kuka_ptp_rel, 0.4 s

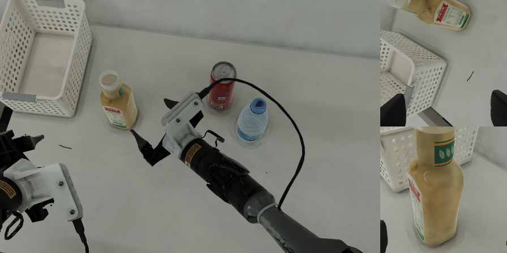R joints 45 116 -75 -27 -17 22, 387 134 144, 57 74 -37, 80 -60 2, 88. L joints -2 53 -60 -3 62 67, 243 282 275, 65 -2 -76, -72 -37 -60, 62. Camera 89 13 931, 35 5 -93, 15 -99 0

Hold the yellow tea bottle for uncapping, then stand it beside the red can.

R: PTP_REL {A1 0.23, A2 0.03, A3 0.06, A4 -0.38, A5 -0.37, A6 0.69}
R: GRIP(88.2)
L: GRIP(62.0)
